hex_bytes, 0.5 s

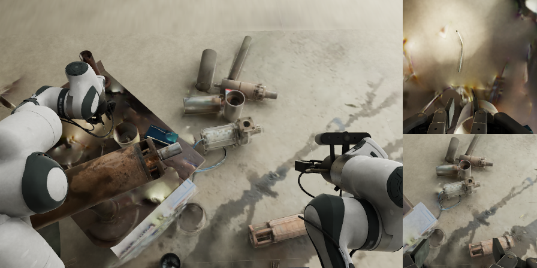R 341 767 288, -3 88 47, 100 2 2, 89. L -395 1038 582, -5 100 4, 72 1 69, 30. Camera 1158, 1 90 45, 100 -1 0

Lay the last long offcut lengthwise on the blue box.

800800800800800800018A2676F98D7F08447ACA97
